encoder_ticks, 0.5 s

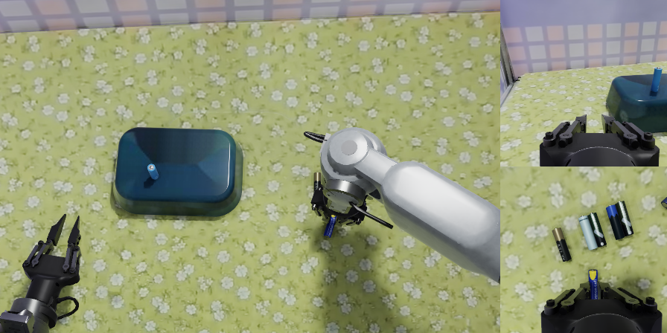R joints -8 44 -51 87 149 -21 71, 430 -215 14, -4 1 -100, -39 -92 1, 13. L joints 85 -54 -18 -100 -26 -1 -5, 452 247 71, 92 -21 -34, -22 -97 0, 25. Camera 150 -45 1223, 31 -2 -95, -7 -100 0
1960,2546,1463,3038,3746,1811,2853,13,3010,1430,1845,915,1748,2037,1991,25

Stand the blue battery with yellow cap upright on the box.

1970,2492,1448,3238,3591,1914,2794,0,3010,1430,1845,915,1748,2037,1991,25
